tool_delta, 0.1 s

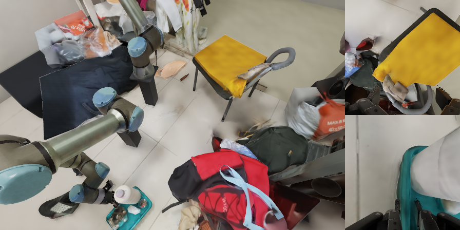R -369 1076 60, 37 93 -4, 71 -31 -63, 24. L 139 383 797, 46 88 -13, 30 -1 95, 88. Camera 1157, -4 86 52, 100 5 0

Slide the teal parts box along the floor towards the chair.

R499500503500500500499
